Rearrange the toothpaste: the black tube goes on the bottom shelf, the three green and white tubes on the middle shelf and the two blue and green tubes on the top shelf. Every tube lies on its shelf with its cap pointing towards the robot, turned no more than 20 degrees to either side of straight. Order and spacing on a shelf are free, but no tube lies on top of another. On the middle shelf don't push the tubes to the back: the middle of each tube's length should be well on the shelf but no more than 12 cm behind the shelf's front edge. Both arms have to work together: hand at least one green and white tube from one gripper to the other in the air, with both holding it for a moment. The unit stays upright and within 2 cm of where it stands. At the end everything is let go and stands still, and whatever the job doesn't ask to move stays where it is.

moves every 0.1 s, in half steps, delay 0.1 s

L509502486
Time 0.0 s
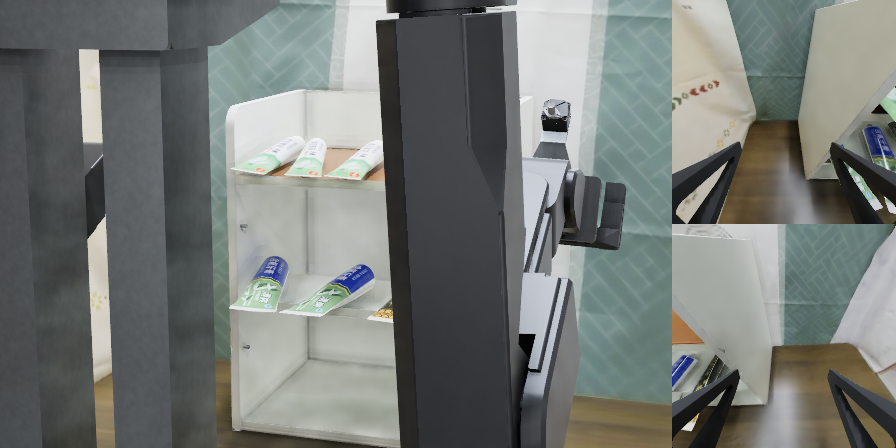C511 R558564558530535589594503467099e531578444 L449565593529535589595500469099e403578485

L520508470
L545516447498500501500
L571524428494500499500
L596532412492502496464
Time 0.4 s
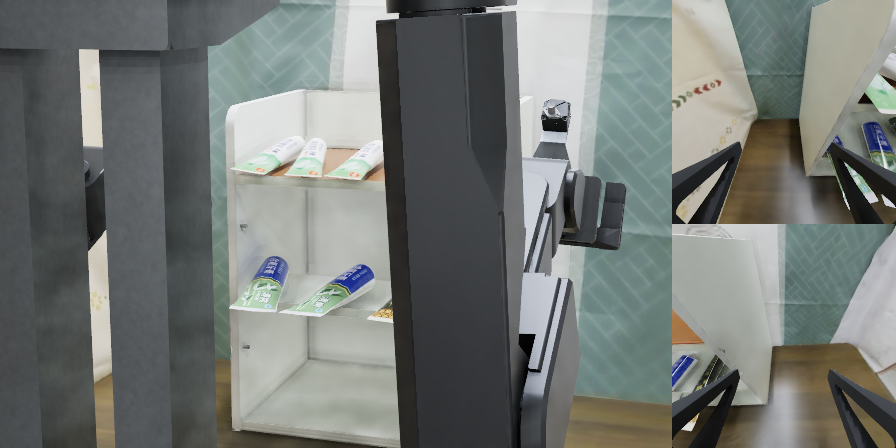C511 R558564558530535589594503467099e531578444 L453566588527535590596503471099e406578481

L603532407495502496464e550500433
L615540400492504496477e544496438
L622546400493508500500
Re500500500 L582536437493506498500e529498471
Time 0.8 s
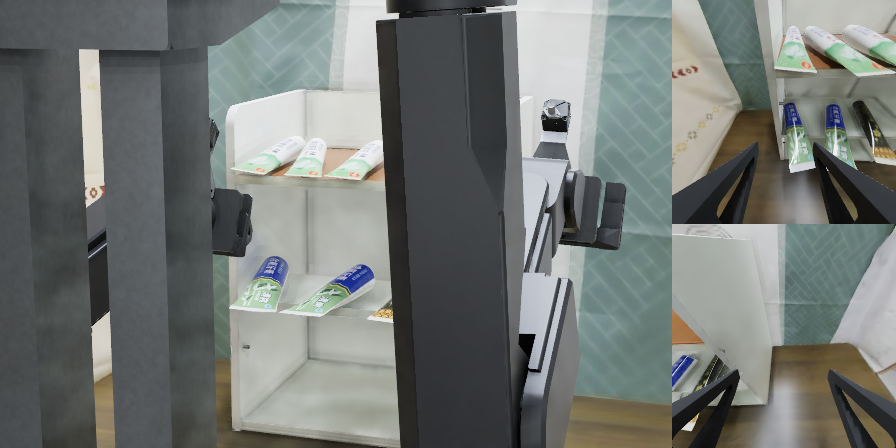C511 R558564558530535589594503467099e531578444 L471571571526536590596503471061e414578469

L582546439490504497500e523498483
Re500500500 L546530468e499502508
Re500500500 L535524477495508504500e490502517
L551532465495504504500
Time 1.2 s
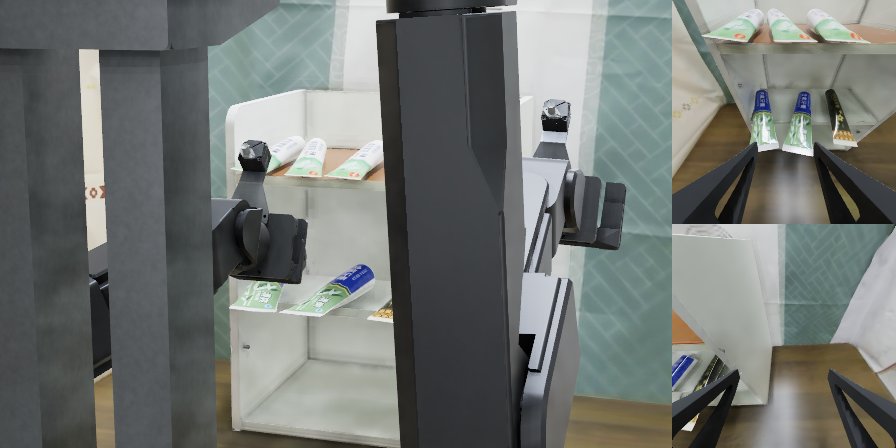C511 R558564558530535589594503467099e531578444 L484576562529538588595499469062e419578466

Re500500500 L541526472e502502513
L577542456493508500500e520502513
Re500500500 L553528474497508500500e507504522
L568540467495508504500
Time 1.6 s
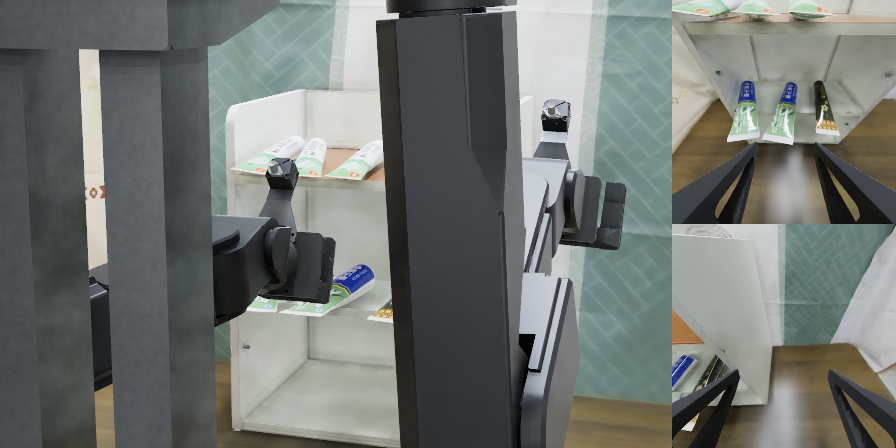C511 R558564558530535589594503467099e531578444 L490579557529539588595500469062e420578467

L573544474497506502500
L587558473494510502500e537502533
L570550493494510502500e521506559
L550538518501514504500
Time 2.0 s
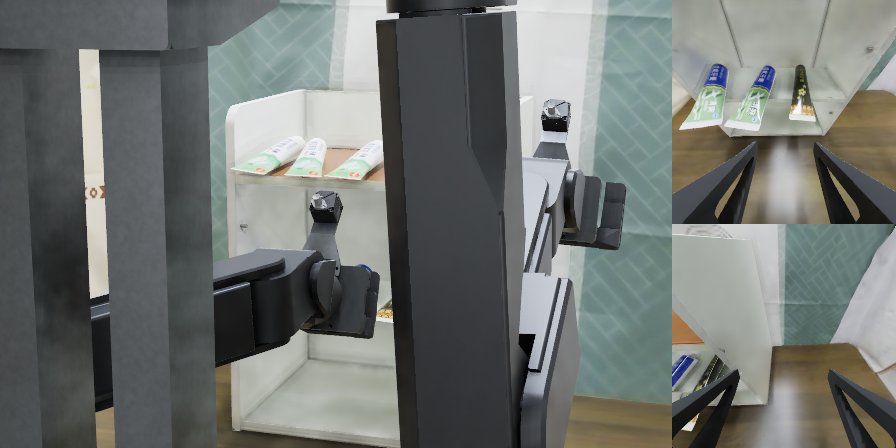C511 R558564558530535589594503467099e531578444 L504588552533541585594498465062e425579470

L513532518501506504500
L495526506499502506500
L494514499
L493510500
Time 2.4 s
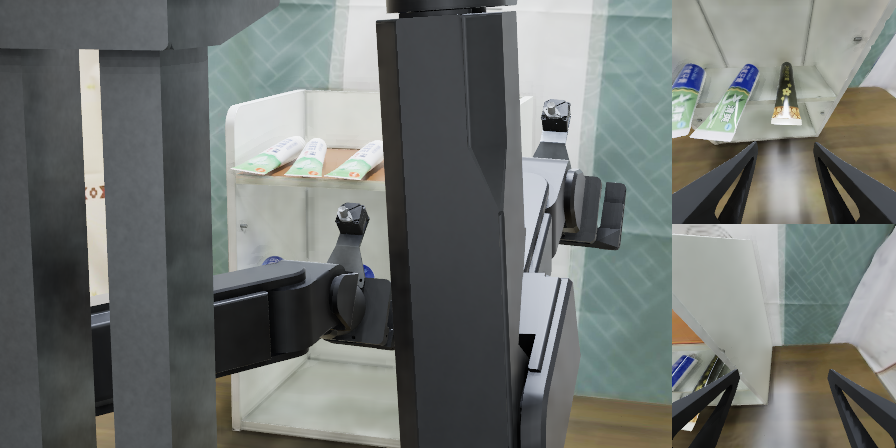C511 R558564558530535589594503467099e531578444 L509591554536541584592499461062e427579477

L494510499
L494510499
L496508501
L497508500
L498504501
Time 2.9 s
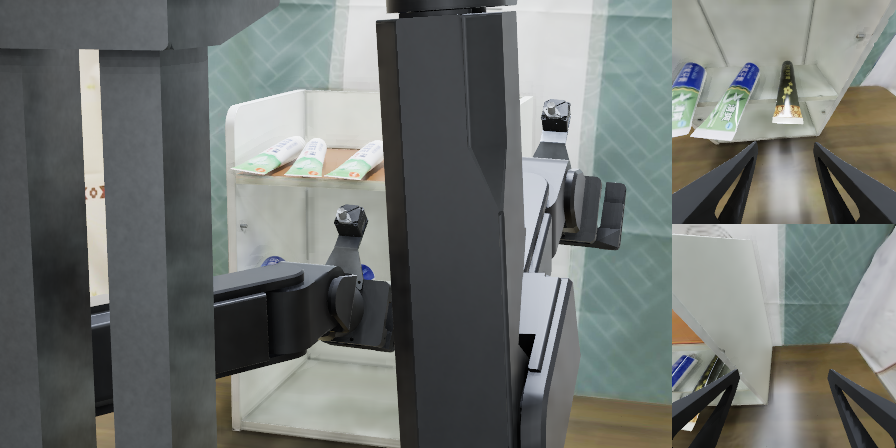C511 R558564558530535589594503467099e531578444 L509592554536541584592500461062e426579477

hold
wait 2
L504502505
L508504511
L516506525
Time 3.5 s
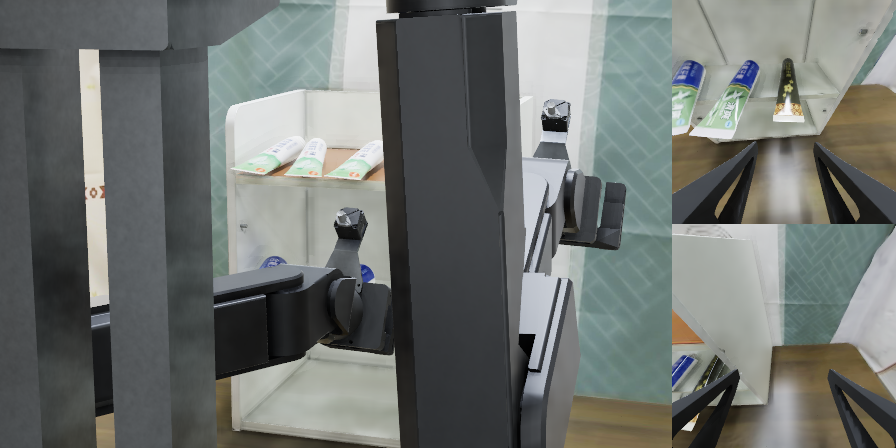C511 R558564558530535589594503467099e531578444 L508593554536542583592500461062e426579478

L524500539e513498565
L528496549e515498578
L534488547507506502500
L522498533
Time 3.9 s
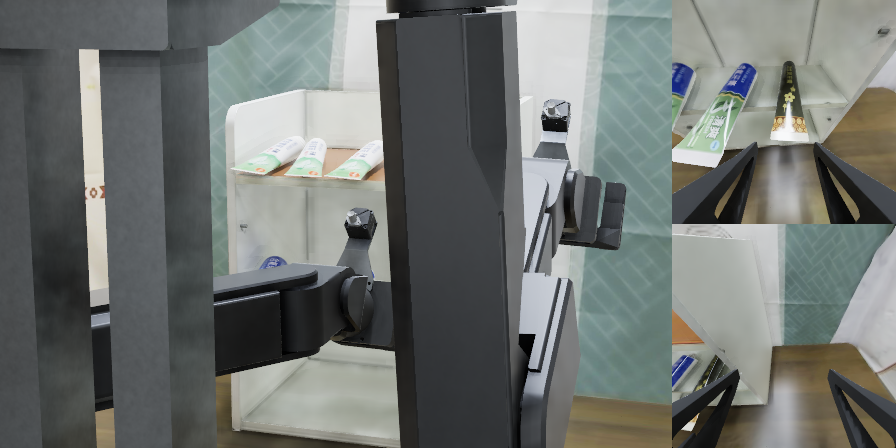C511 R558564558530535589594503467099e531578444 L512594562535542584592499461062e428579487

L517502523
L512496513e503494538
L510492507e500494537
L514486502506504501500
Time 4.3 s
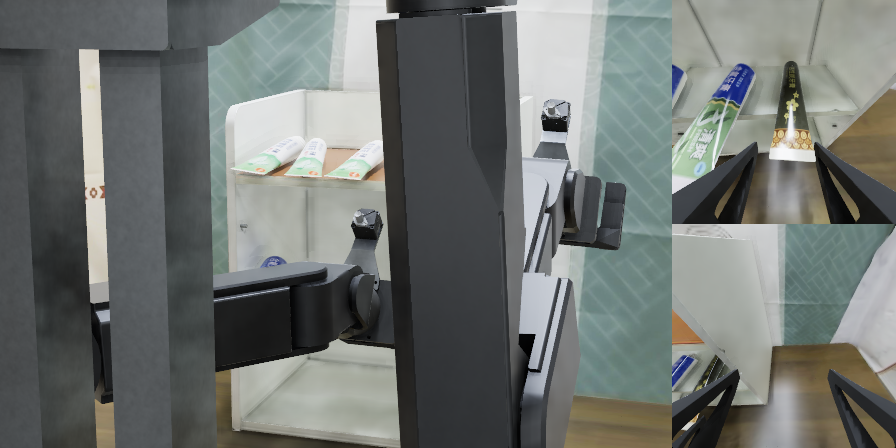C511 R558564558530535589594503467099e531578444 L513595566535543583592499462062e430578493

L507494500
L506496498
L506494498
L506494498
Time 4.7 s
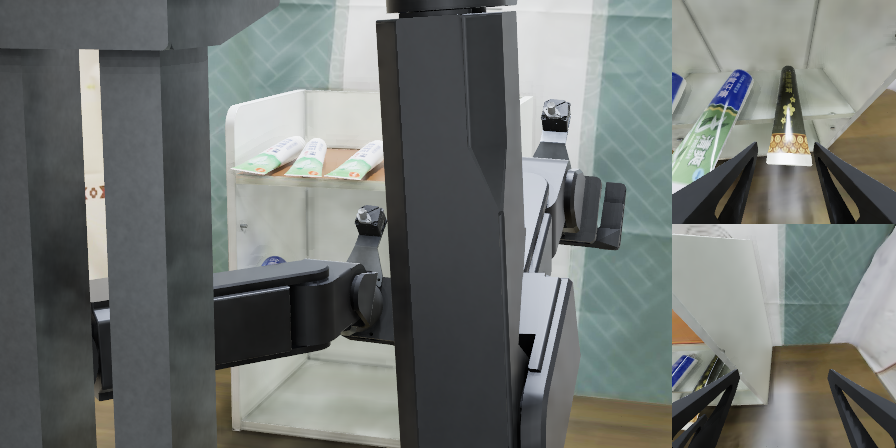C511 R558564558530535589594503467099e531578444 L514594566536542583592500461062e429578496

L504496499
L503496500500500500460
L503498500500500500460
L503496500500500500460
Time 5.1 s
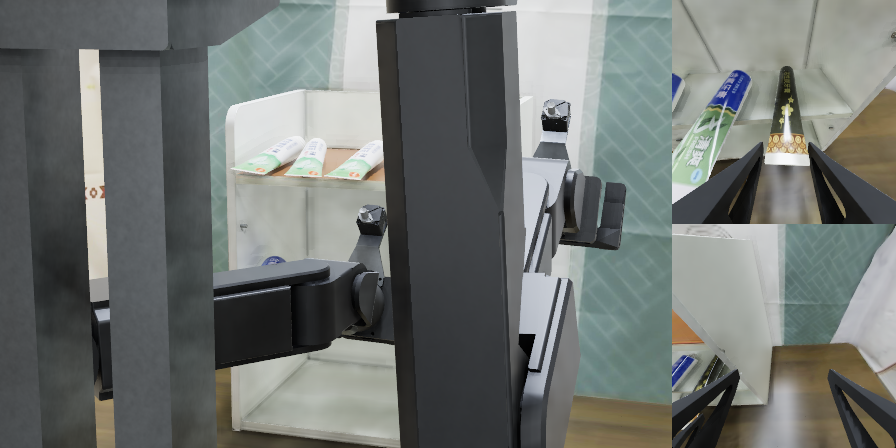C511 R558564558530535589594503467099e531578444 L514594566536542583592500461044e429578496

L502498499499500498461
L502498499499500498461
L502498499500500500461
hold
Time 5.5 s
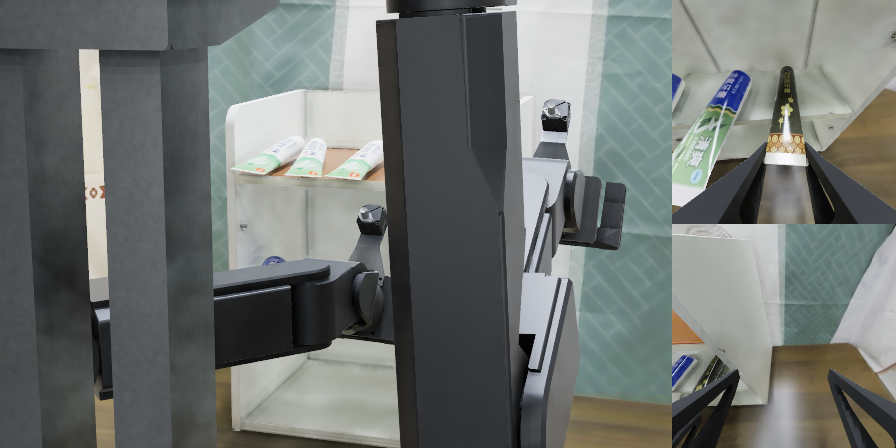C511 R558564558530535589594503467099e532578444 L514594566536542583592500461039e429578496

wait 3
R501504494500494500500 L500496500
R503510490500486500500 L500492500
R512522476500472497500 L497484492502502499490
R522540459496464495500 L494474485e482498516
R533564443492454493500 L480472460503510498490e453502507
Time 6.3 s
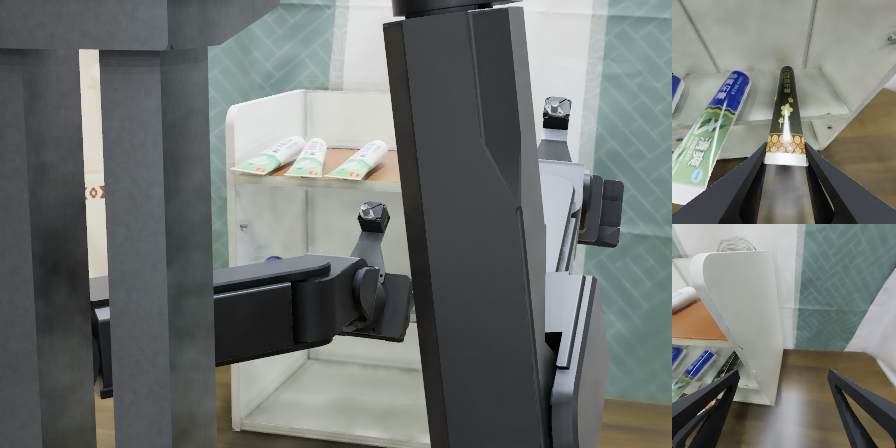C511 R556563557514531594599505484099e539575440 L514593565536543583592500461039e428578496

R530568443495446496500 L470476443506522498490
R541576435492440493460 L467488428505532496490
R542580432494436495460 L473504410500542497490
R546588431491434494472 L487508412502552499490
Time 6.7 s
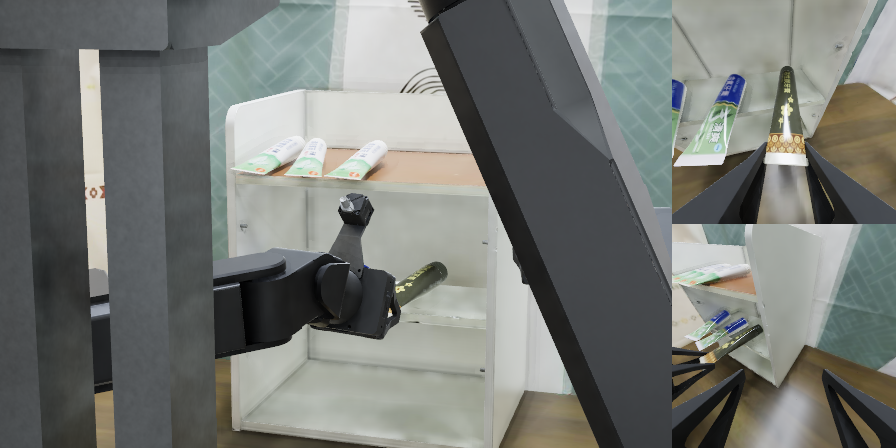C511 R557571547472528592596501529076e562562428 L511590553551541576583500445039e416578497

R540590436490432497492 L498504420502558499490
R545576450494436495500 L514510435503566500490
R545558457497438500500 L528510454504572499490
R538552460496444501500 L538512484507572500490
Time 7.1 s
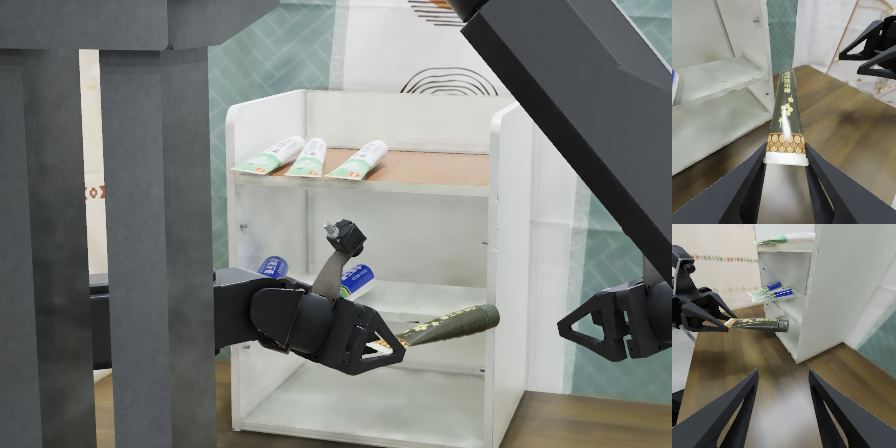C511 R560587532430530565567498574056e582548434 L515593535580541544550498413039e401574505

R531542465496450501500 L540526498505572504490
R525536467496458498500 L536538508505568506490
R519534469493466498500 L529538519505564506490
R513524480495480496500 L520538530504552509490
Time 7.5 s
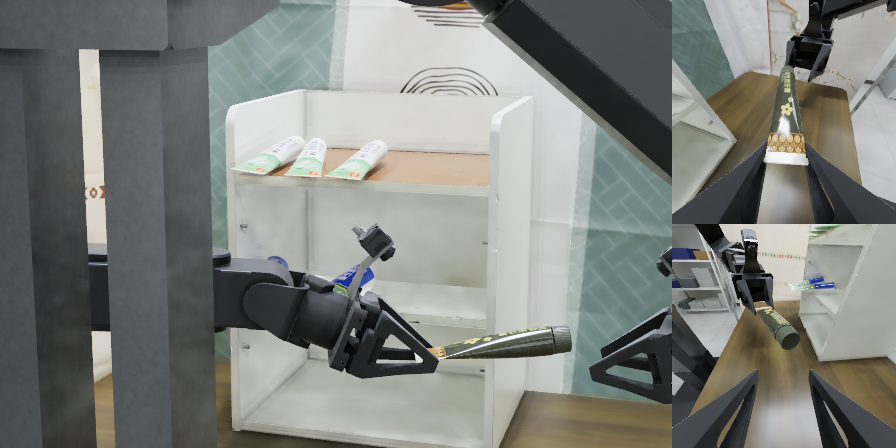C511 R563594525411528536537499593056e592538450 L524594530592539496496499400039e403565528

R511512492496492498500 L520534537503544508490e562454574
R513500498 L522518526500524503490e550476538
R516500501e512482509 L523506518498508501490
R514496502e510482507 L510502500
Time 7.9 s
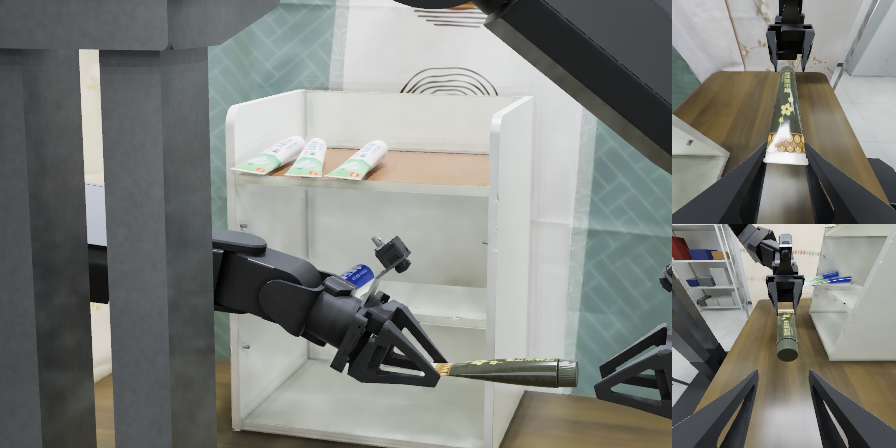C511 R563597523409528529531500595056e593535454 L526600535586543474471500404039e412556541

R517498500 L509500498
R513498500 L510494497
R508496504 L512492496
R505494504 L512492496
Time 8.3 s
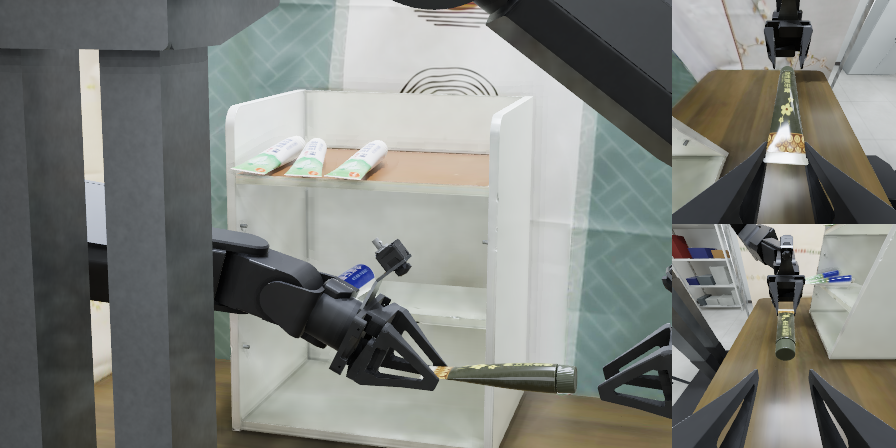C511 R564597523409529529530500595056e594534455 L526601535586543472469500405039e413556542

R504496502 L509494498
hold
hold
hold
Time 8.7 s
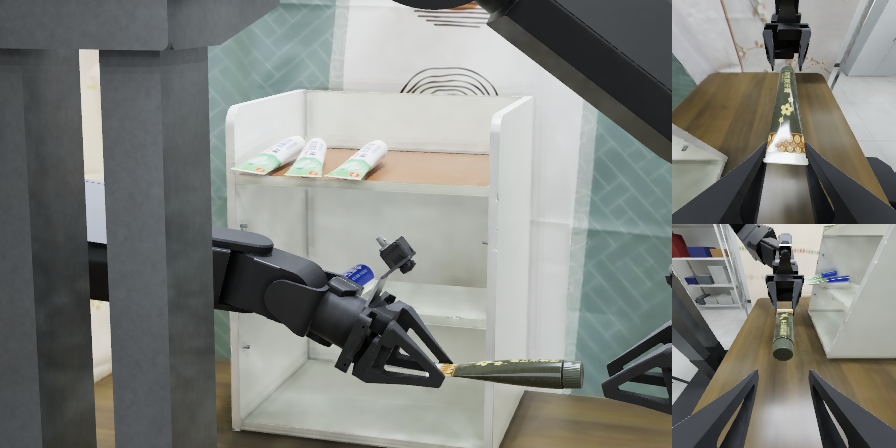C511 R565596523409529530531500595056e595533455 L528600535586542472469500405039e413556542

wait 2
R492500503
R485502503
R467500509499500498500
R452500513
R441498514
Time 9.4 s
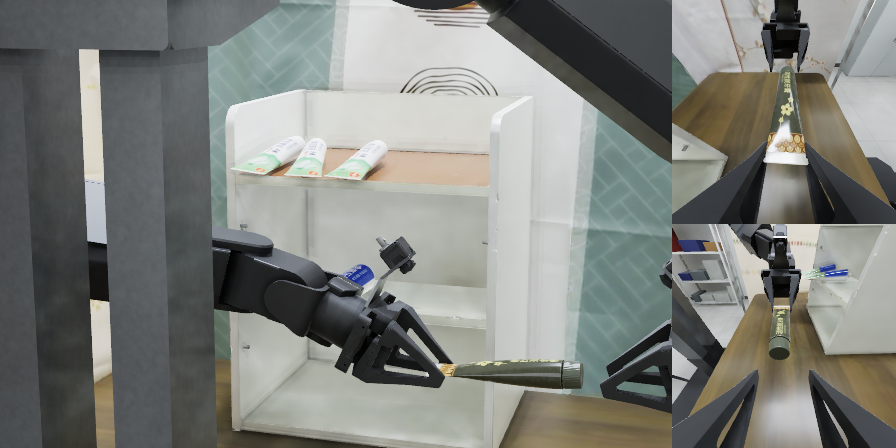C511 R564596525411534531533500594056e594534455 L528600535586542472469500405039e413556542

R429510508
R432510505500498507500
R445504503502500506500
R465504496
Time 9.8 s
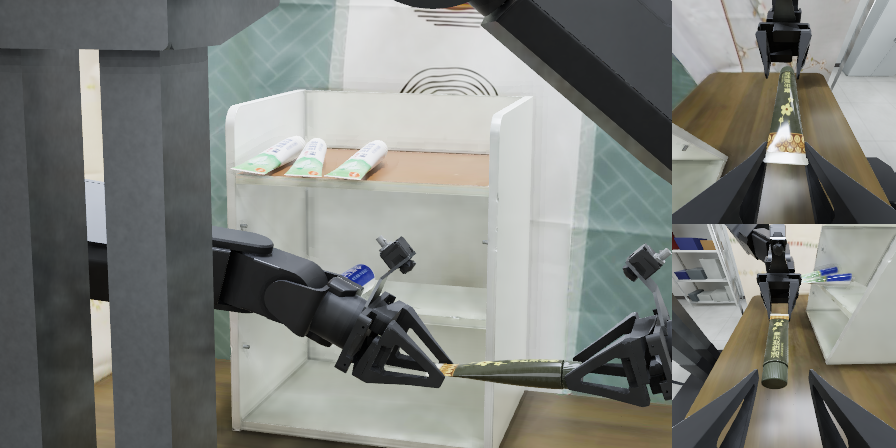C511 R556596528411534532533499594056e592538454 L528600535586542472469500405039e413556542

R474504495e497504500
R478508494e500502503
R483512487496496501500
R489506496
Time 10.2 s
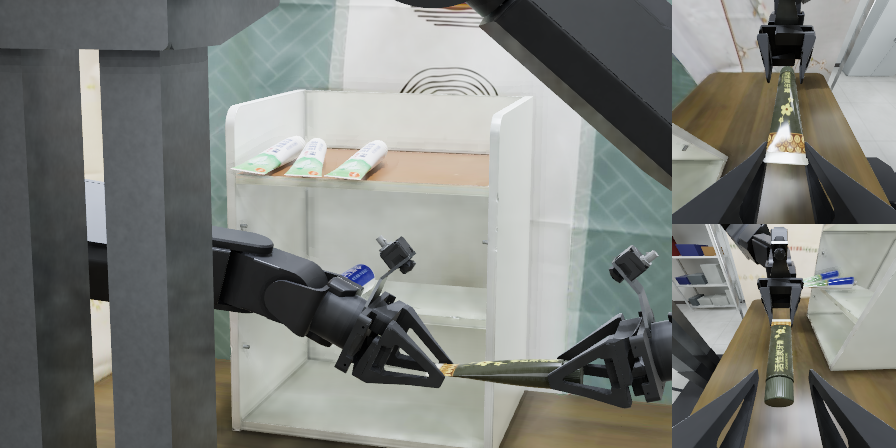C511 R553596528411531532534500594056e591539453 L528600535586542472469500405039e413556542

R489504498
R493502498501498502460
R496502498500498500460
R496502498500498500460
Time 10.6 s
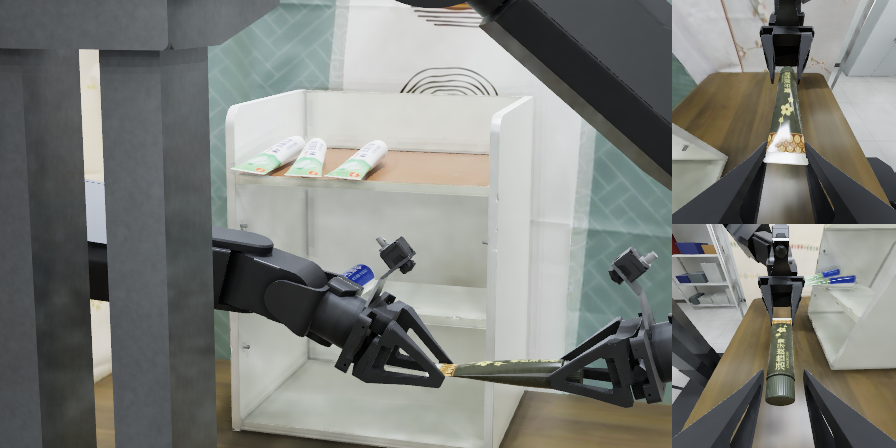C511 R553597527410531532533500594036e591539453 L528600535586542472469500405039e413556542

R496502498500500500472
R496502498500500500472
R497500500500500500473
hold
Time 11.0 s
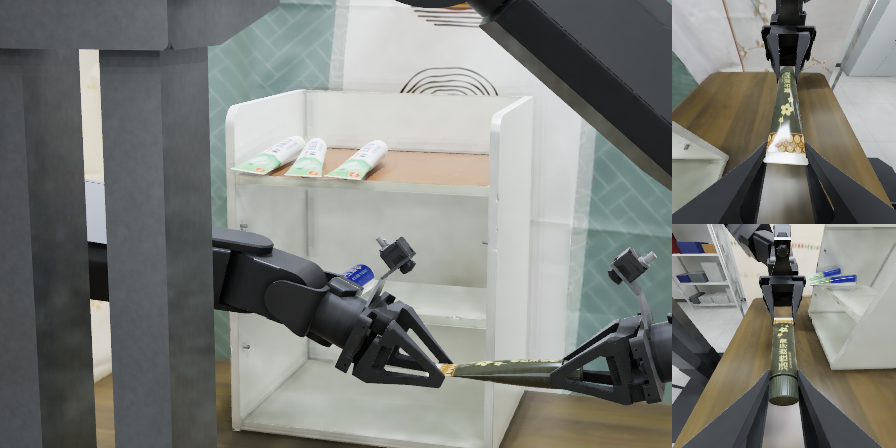C511 R553597527411532531533500594028e591539453 L528600535586543473470500405039e413556542

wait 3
L499500498500500500522
L499500498500500500522
L500500500500498500521
L500500500500498500505
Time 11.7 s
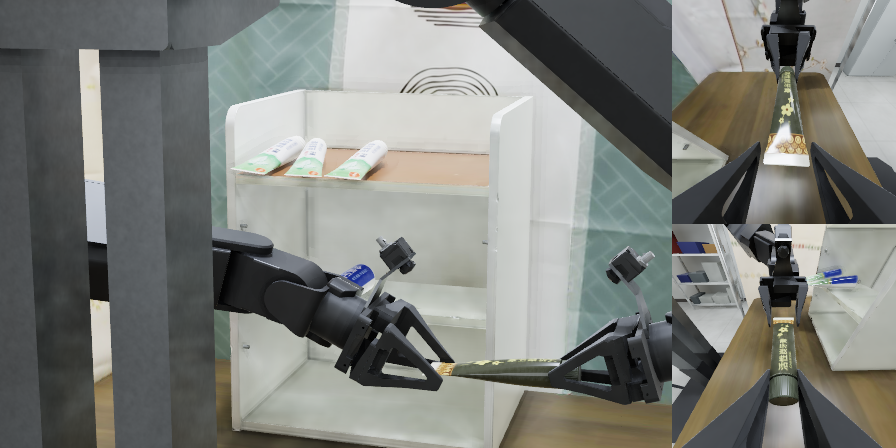C511 R552596527410532531533500594028e591539453 L527600535586543472469500405057e413556542

hold
hold
hold
R504502499 L490500503
R504502499 L481502504
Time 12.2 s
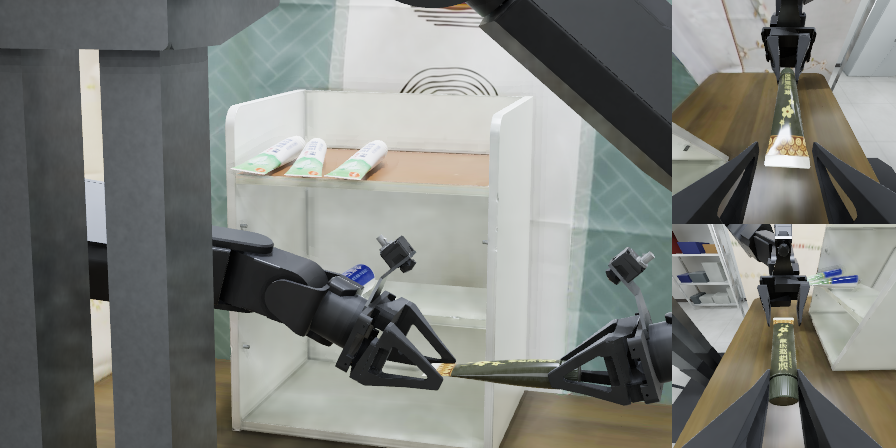C511 R552597527410532531533500594028e591539453 L528600535586542472469500405060e413556542

R506502498 L470502510
R508502497 L454508519501496502500
R507508502499506498490 L457504526501476504500
R503512508499514498490 L471496521500458507500
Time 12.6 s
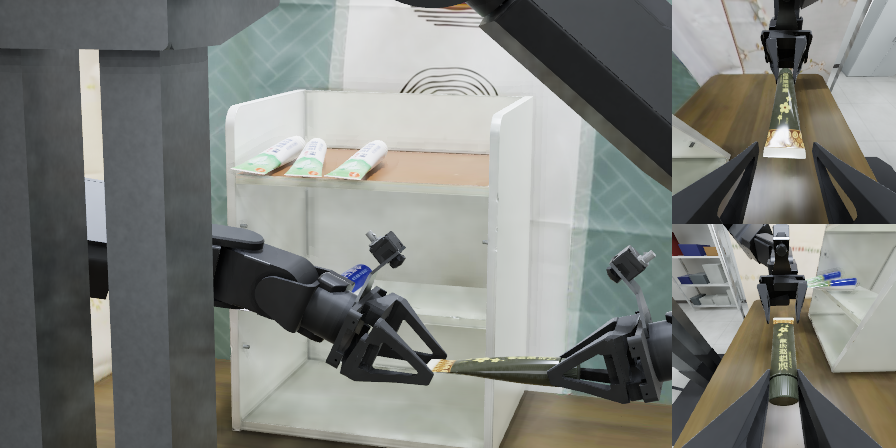C511 R552596527410531531533500594028e591540452 L525599537587543476473501404060e410556541

R487520522500530500490 L482470509497446502500
R469532535500540500490 L483452510499438498500
R450536547504552505490e428580446 L463434525500432497500
R440534557504558505490e411586444 L447428529499428496500
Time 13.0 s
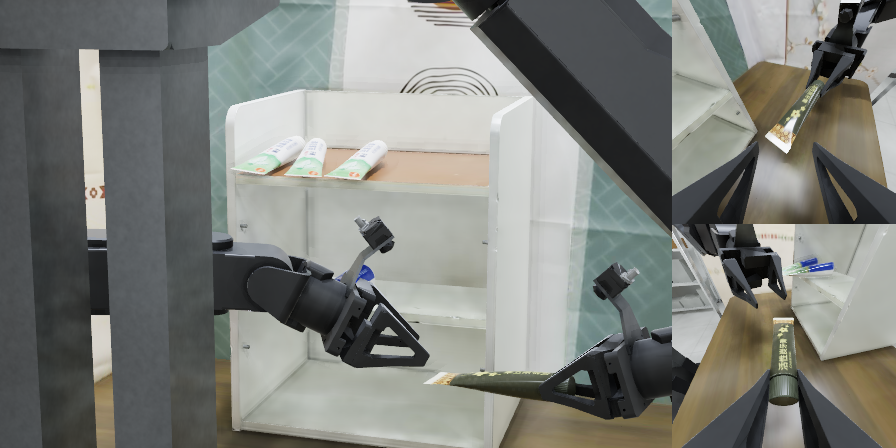C511 R551602533422534552556500583028e584548446 L520594544587546514515501401060e402564528

R432536560502564503490 L432414535500428493500e481544397
R427532569506570505490 L421408538498430494500e496538404
R415528570508570507490 L414400546500434490500
R416530572506570505490 L406398552502438489500
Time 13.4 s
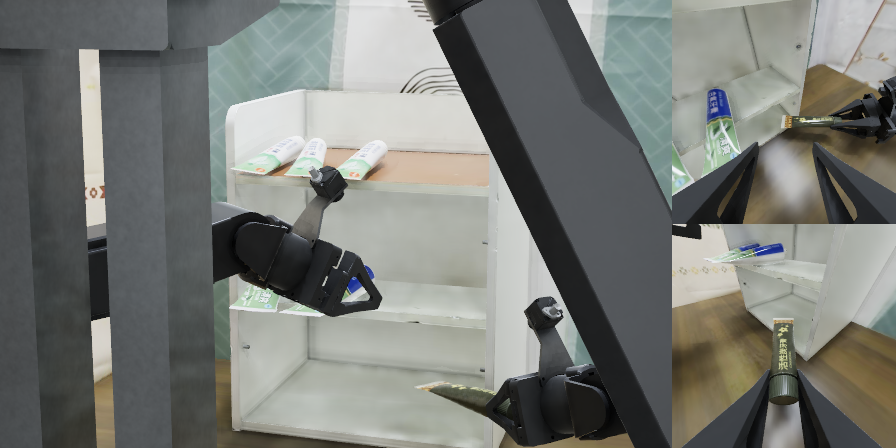C511 R540613546457534583589500546028e560565437 L504581553568547557563503423060e398572511

R422528573507568502490 L396408557502444493500
R424528569505566504490 L398414553502450493500
R436530562504560505490 L408424553504456495500
R440540554499554506490 L420436549502464493500
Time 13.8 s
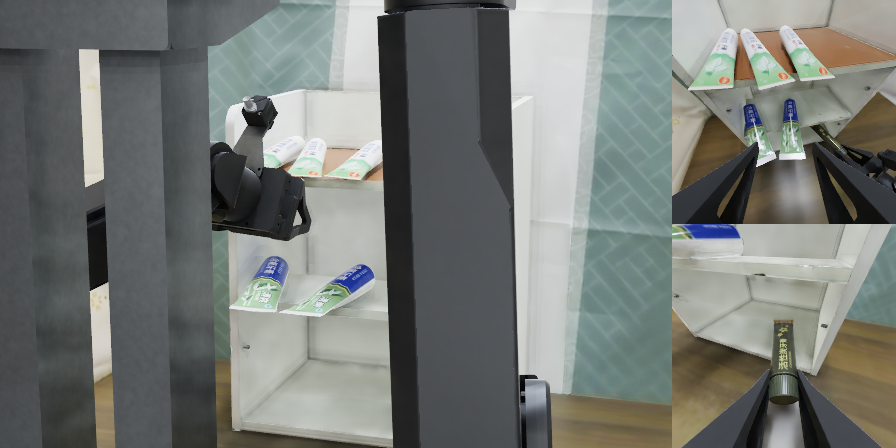C511 R527618559503530595600498498028e527578440 L483564565541544580588502453060e398573505

R458536544498540504490 L444450549504474495500
R467516549501528502490e459500572 L458454551505482496500e509498516
R487500537503514498490e504500549 L478472534504490499500e508500511
R485492531 L489486516503494498500
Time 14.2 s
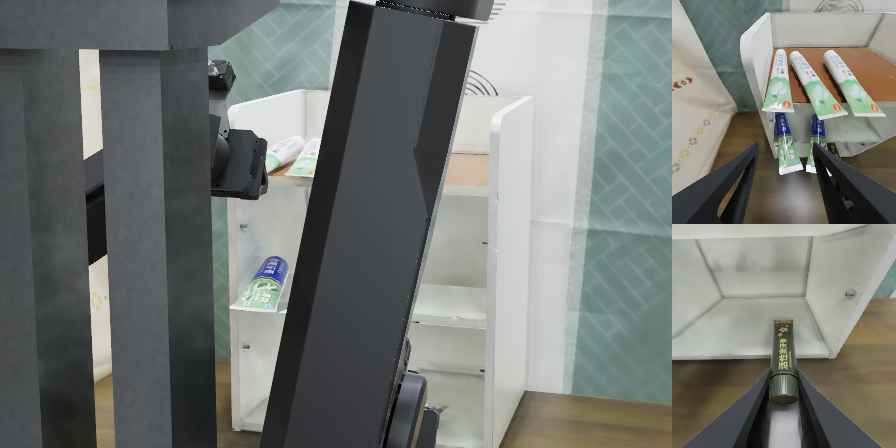C511 R519626564529532590595501469028e508579450 L472556574529543586595500468060e398573507

R499494518 L502496503
R511494514 L504498502
R511490514 L504498502
R512488516 L504498502
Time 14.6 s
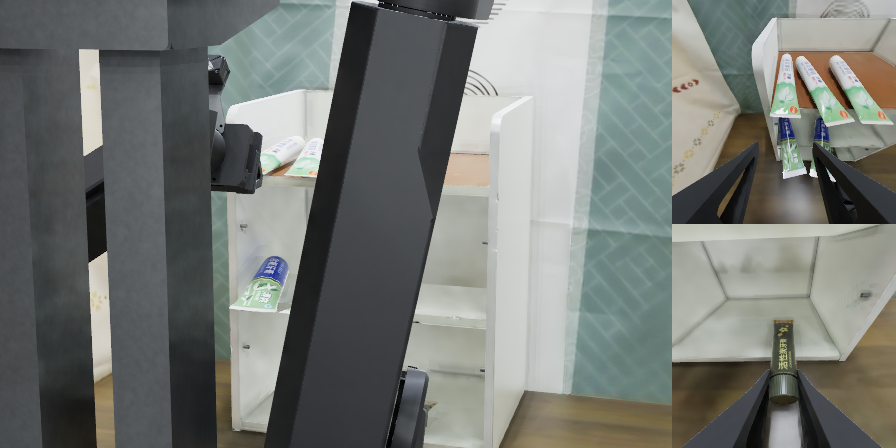C511 R517626565528532590595502469028e508579452 L471555574528542586595500469060e399573507

R510488517 L501498502
R509490516
R506494508
hold
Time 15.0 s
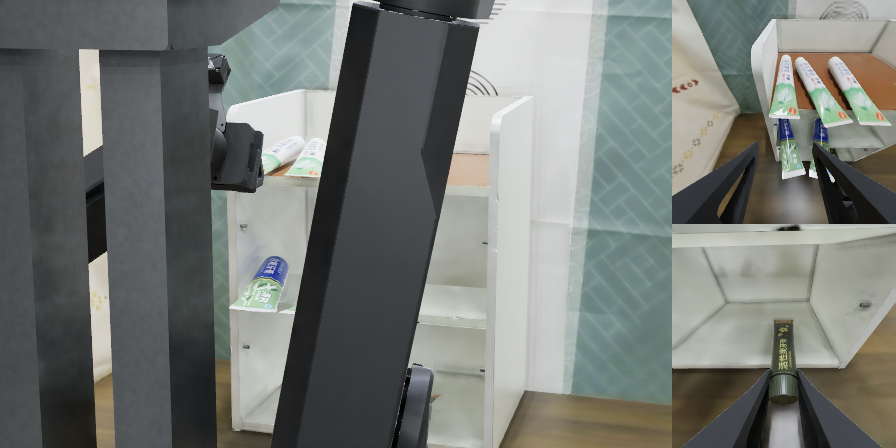C511 R518624567528530591595501470028e509579453 L471555575528542586595500469060e399573507

hold
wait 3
R500500507 L502500506
R503500515 L501502512
R509498533 L506506525500502500500
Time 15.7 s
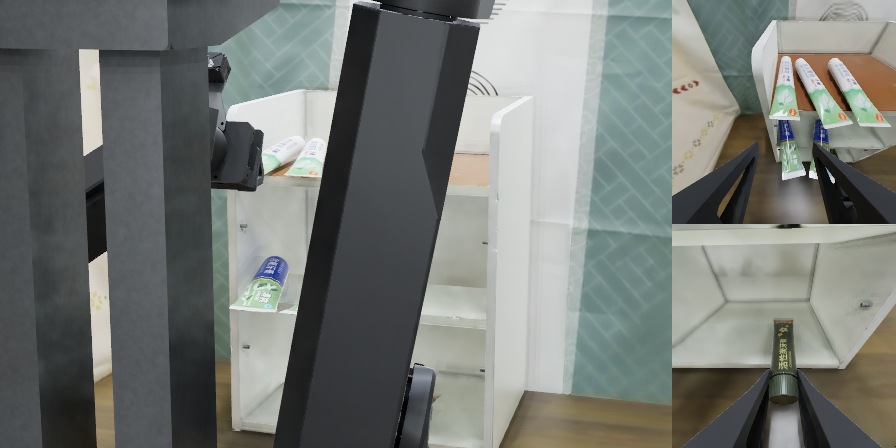C511 R518625568528530591595501470028e510579454 L472554575528541587595500470060e399573508

R514494547502502499490e532498551 L507512537498504501500
R518496554e536494563 L504512546
R512502556502496496490 L502508550
R510514544 L501510539
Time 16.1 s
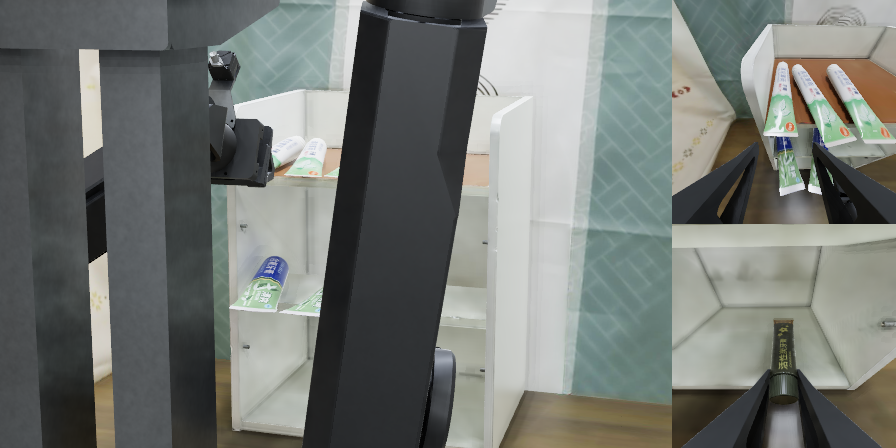C511 R521624576529529591595500470028e515579463 L475554581530541586595499467060e400572512

R509522536 L498510531
R504524522 L497510517
R501524512e515492534 L496508508
R498518504e514494522 L495506504
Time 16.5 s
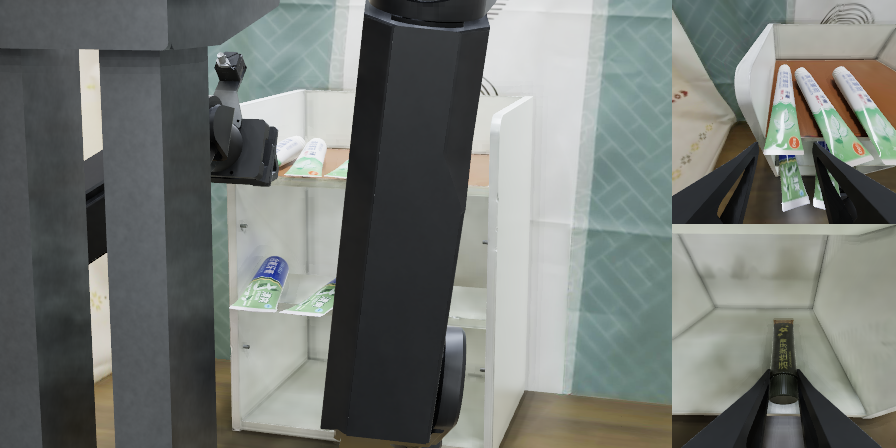C511 R523627582530529591595500469028e518577471 L475555586529541586595500468060e401571515

R491512504 L495506504
R504504502 L495506504
R504500502 L495506504
R504498502 L497506502
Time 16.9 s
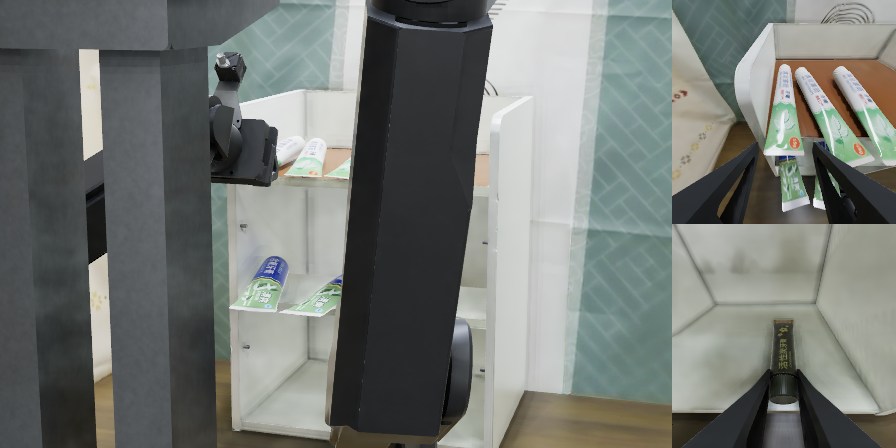C511 R522630582529529591595501470028e519577473 L475555586529541586595500468060e401571515

R502498503 L497504502
R502498503502502499514 L497502502498500501460
R504498502502502499514 L498502501498500501460
R500498503500500500513 L500500500500500500460
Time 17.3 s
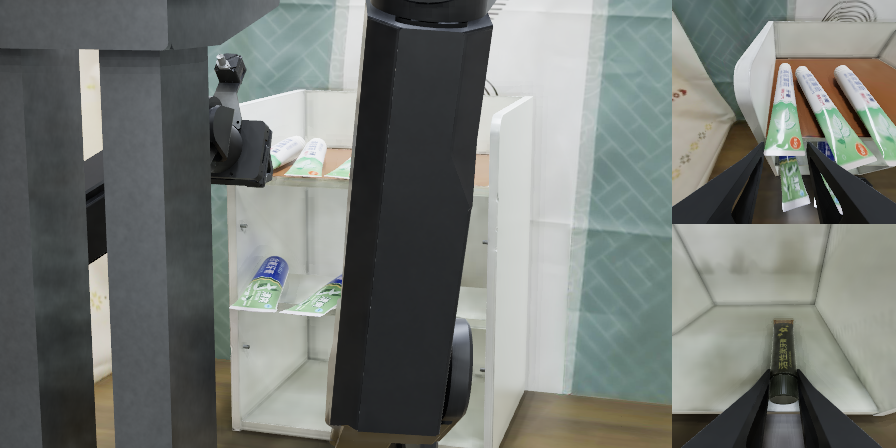C511 R522629583529529591595500469033e519576474 L475555586529542586595500468042e401571515

L500500500500500500462
L500500500500500500462
L500500500500500500462
hold
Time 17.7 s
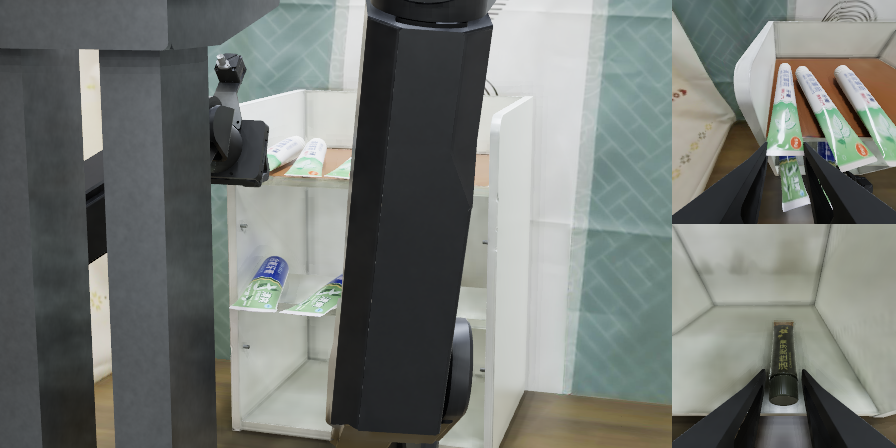C511 R522629583529529591595500469040e519576474 L475555586529542586595500468038e401571515

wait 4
R494500489 L498490494
R492500479 L496482488
R486500458 L498458467
R480508435 L503434450503504498490
R479514424 L527412423507516492490
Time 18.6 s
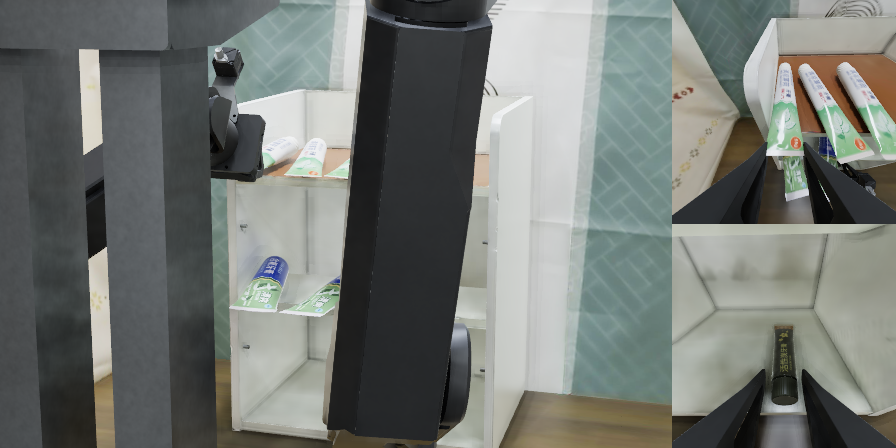C511 R521627581530528591595501469040e519577471 L473553583527545585595502469038e402571516

R486508431e512510436 L545402402506524491490
R507490442499490498518e544506435 L560434396502536489490
R519476449500478497518 L562466402500544490490e512510479
R549464439502470496511 L560510403496548498490e489510471
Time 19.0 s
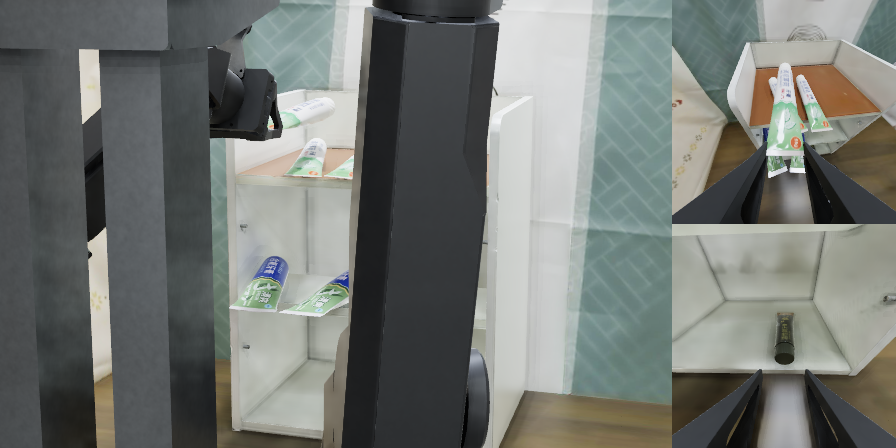C511 R520627570525529592596501473051e523578459 L482540567543543579588500452038e405571516

R556460431502460499500 L558528400493548498490
R574448418503452498500 L570542399493554500490
R583440414502446496500 L568548407497554502490
R590434406501438494500 L575566423499556506490
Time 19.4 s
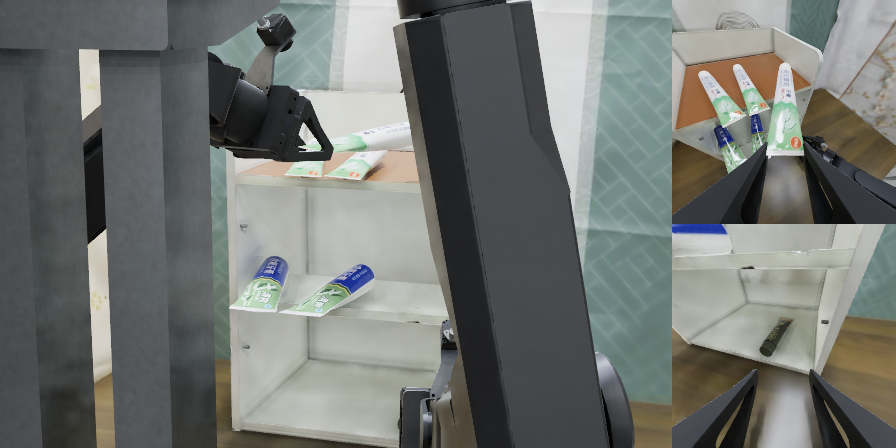C511 R531618559496527596600502504057e546573444 L497545548570544556564496423038e403572514

R593432407501434494500 L580584433498558507490
R599434409500434493500 L576600461502556509490
R597436416498432494500 L575604480503556508490
R597432436498434494500 L566612496503552508490e513470565
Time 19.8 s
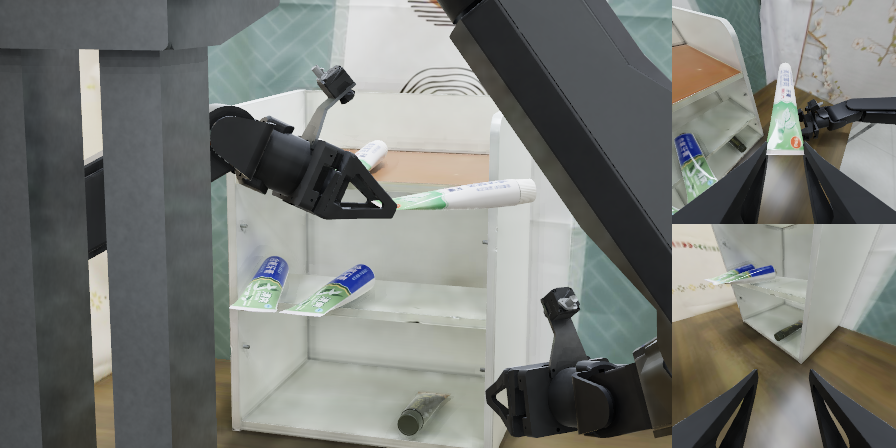C511 R546604540450525583586502551057e578552435 L514558533588544520525495403038e401568521

R605444440496438491500 L558612504504550505490e526468565
R594454443496444491500 L544604512502546503490
R584458453495452494500 L536596518504544502490
R566464461495460496500 L522582526504536502490
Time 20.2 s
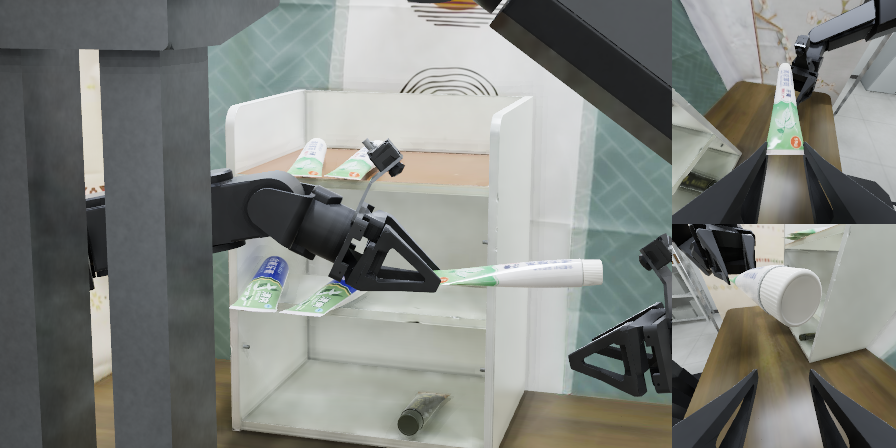C511 R561590527418526551553499585057e595532444 L525576532590542486486499401038e405561533

R555468470496466495500 L514574529502528503490
R535482479495476494500 L512542516501514502490
R522490489495486496500 L511520504
R510498493497494500500 L509502488
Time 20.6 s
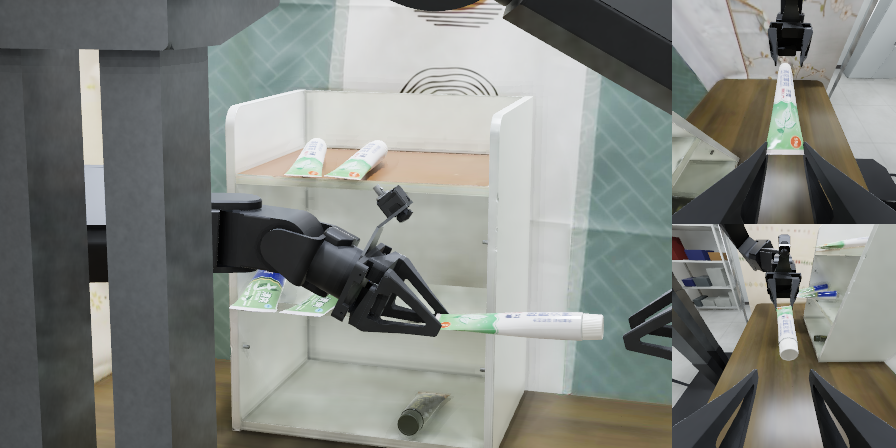C511 R569584523409528531532498595057e600523452 L527587537586543474471500404038e410556542

R508504494 L508498484
R506504495 L508496484
R506504495 L507496485
R506504495 L504498492
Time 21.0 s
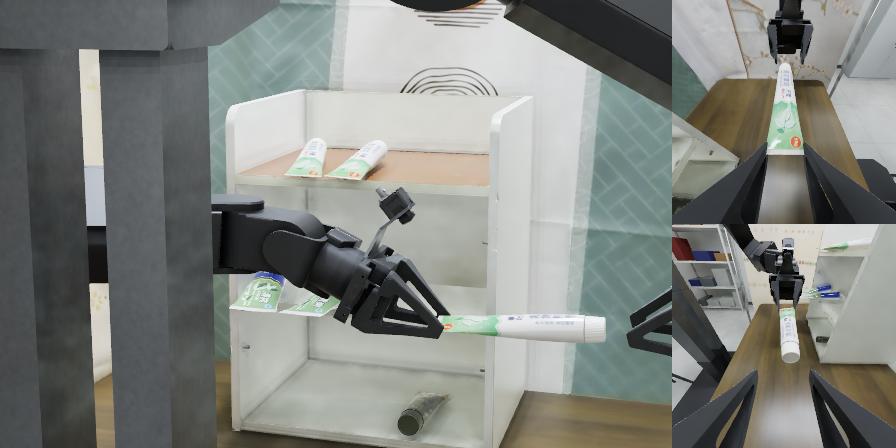C511 R570584522409529529530499595057e600522454 L527587537586543474471500404038e410556542

R506504495 L502498493
R506502495 L502498496
R505500496 L500498497
R503500498
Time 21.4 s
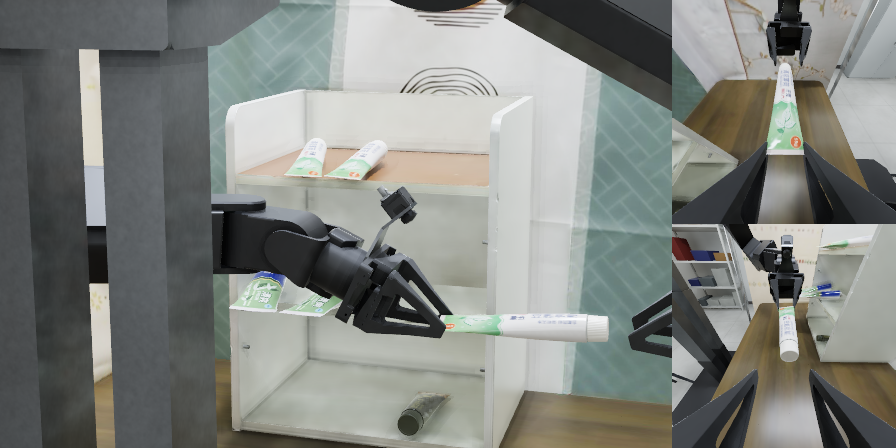C511 R570584522409529529530499595057e600522454 L528587536586543473470500405038e411556542

hold
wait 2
R494502505
R486502511
R467502519
